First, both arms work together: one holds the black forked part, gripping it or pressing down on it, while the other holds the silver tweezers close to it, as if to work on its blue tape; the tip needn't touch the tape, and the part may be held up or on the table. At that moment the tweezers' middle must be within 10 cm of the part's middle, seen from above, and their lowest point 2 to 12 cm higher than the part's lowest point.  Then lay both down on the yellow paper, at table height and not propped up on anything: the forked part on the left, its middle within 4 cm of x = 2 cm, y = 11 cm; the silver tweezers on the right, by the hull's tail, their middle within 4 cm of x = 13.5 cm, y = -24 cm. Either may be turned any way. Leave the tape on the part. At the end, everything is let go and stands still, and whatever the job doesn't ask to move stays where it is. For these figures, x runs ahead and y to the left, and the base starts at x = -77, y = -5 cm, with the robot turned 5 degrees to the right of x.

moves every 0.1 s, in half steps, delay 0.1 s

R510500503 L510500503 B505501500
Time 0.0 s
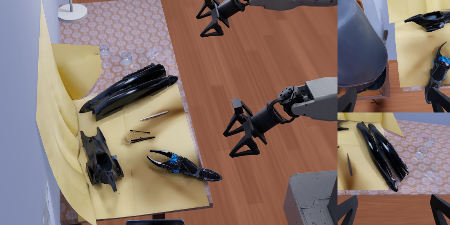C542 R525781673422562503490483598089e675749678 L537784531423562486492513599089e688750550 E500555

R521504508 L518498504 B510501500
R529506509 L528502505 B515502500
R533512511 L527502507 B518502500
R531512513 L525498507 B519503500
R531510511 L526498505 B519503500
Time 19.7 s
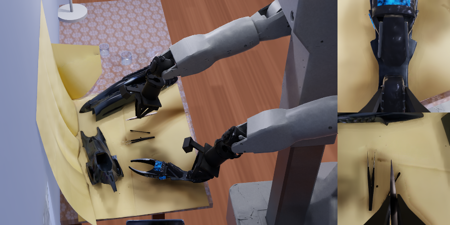C542 R467831612459591495481497598008e588746633 L515837548443582508515500599028e644747541 E500555

R393516527496548502492e382460458 L483510454500476500490
R397530524496546504492e367452483 L482512462502478500490
R430550513498528502492 L486518477502486500490
R462564516502514500492e408464513 L491522491502494500490
R484548500 L496520498
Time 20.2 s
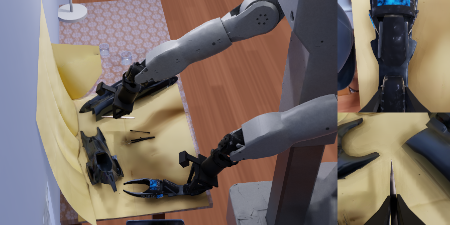C542 R449841617458591505511499599008e567738626 L512841539444583500500500600028e641748546 E500555

R494528503 L500514500
R494516503 L498510498
R492510499 L498508498
R488500499 L496502498
R490496499e495500510
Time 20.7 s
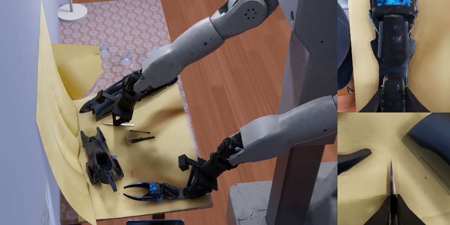C542 R449847617459591506511498599008e559735628 L512844539444583500500500600028e639748546 E500555

R494496499e499504510
R493496505
R495498508
R496498502
R496496498
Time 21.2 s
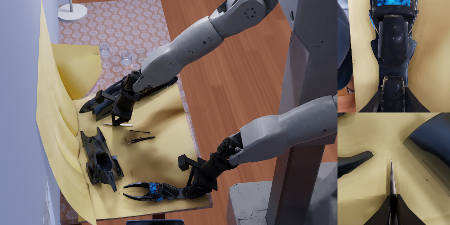C542 R449847617459591505511499599008e559735629 L512844539444583500499500600028e639748546 E500555

R496496498
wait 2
R498500500500500502520 L500502500500500500529
R498500500500500502520 L500500500500500500529
R500500500500500500517 L500500500500500500526
L502502500500500500506
hold
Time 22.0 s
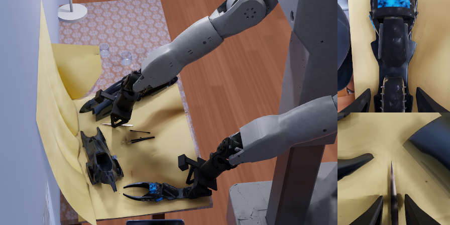C542 R448846617458591505511499599027e560735629 L511843539443582500499500600055e639748546 E500555

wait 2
R502486500 L504488500
R504470500 L506472501
R510444499 L510440501
R526434499 L520424502498498500500
R539428494498502500500e587538513 L532418501
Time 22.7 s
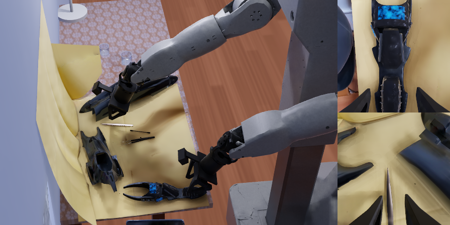C542 R448835620457590507511498599027e567739629 L512833540443582500499500600055e644747546 E500555

R546428487e583534518 L540422498
R539450496 L538442498
R531468509 L530460499
R519490508 L517482496e520494486
R510498503e509506515 L509496495e509498487
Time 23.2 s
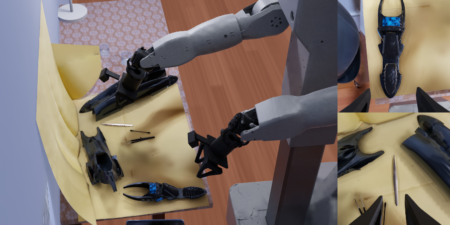C542 R455821617457590505511500599027e580744631 L518820540443582499498499600055e653744547 E500555

R506506501e501504514 L503500492
R501504506
R501504508
R502504504
hold
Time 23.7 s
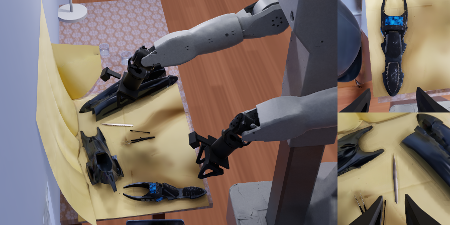C542 R455822616457590505512500599027e581745632 L518820539443582499498500600055e654744545 E500555

hold
hold
hold
hold
hold
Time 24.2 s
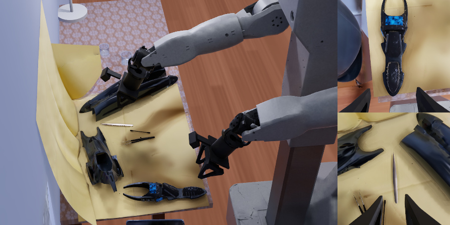C542 R455822617458590505512500599027e581745632 L519820539443582499498500600055e654744545 E500555

hold
hold
hold
hold
hold
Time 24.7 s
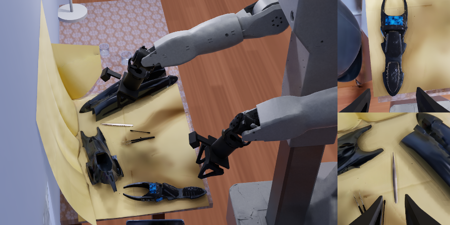C542 R455822617458590505512500599027e581745632 L519820539443582499498500600055e654744545 E500555

hold
hold
hold
hold
hold
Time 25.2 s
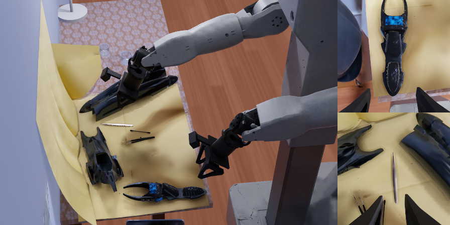C542 R455822617458590505512500599027e581745632 L519820539443582499498500600055e654744545 E500555

done
